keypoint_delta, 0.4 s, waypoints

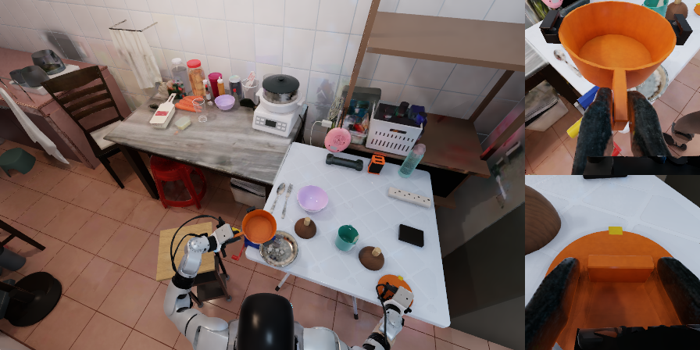R 502 1002 258, 56 40 73, 79 1 -61, 64. L -101 813 399, 76 47 45, 41 19 -89, 10. Camera 1034, -1 76 65, 100 2 0

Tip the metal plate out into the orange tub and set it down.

R459458493482505504493511504 L500500500496498509504502491
